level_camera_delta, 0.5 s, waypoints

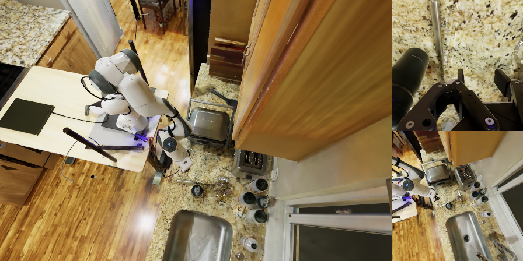R -45 1178 279, 23 97 -5, 13 2 99, 45. Camera 1355, 0 92 40, 100 0 0

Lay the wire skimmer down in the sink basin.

R485576429497497482499
